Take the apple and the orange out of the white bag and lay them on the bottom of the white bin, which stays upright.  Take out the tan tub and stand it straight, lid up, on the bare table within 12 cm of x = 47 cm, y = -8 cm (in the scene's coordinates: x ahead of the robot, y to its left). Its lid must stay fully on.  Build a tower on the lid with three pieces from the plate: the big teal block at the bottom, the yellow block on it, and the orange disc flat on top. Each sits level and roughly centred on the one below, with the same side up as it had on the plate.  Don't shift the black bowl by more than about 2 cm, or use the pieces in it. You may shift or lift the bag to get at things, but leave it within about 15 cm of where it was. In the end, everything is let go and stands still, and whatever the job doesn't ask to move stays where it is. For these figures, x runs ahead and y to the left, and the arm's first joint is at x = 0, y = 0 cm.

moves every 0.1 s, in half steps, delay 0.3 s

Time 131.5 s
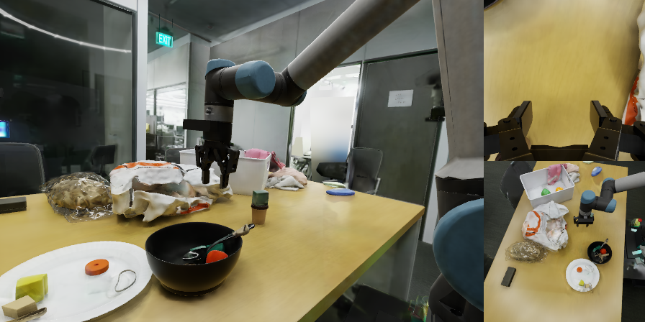C507 R482540404499600500416499554054

R308534276500394500500
R363528327499422498500
R355534289499412498500
R359538261499406498500
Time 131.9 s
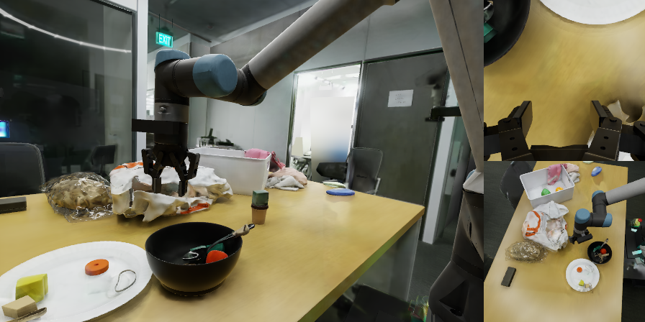C507 R458542384500600500401500516054

R390532303499424498500
R399536291499424498500
R418534307500432500500
R436530339500444500500
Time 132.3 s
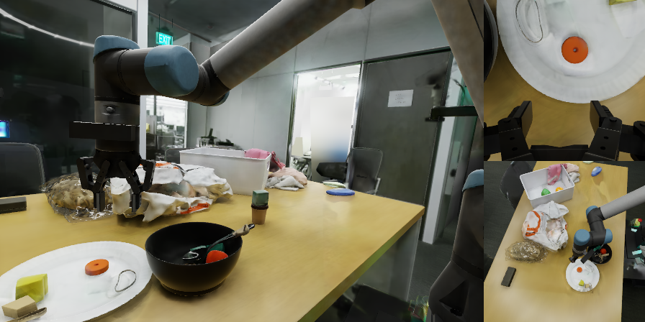C507 R440545360500600500402500480054

R458524382500460500500
R476516426500476500500
R486512458499486498500
R493510478499492498500
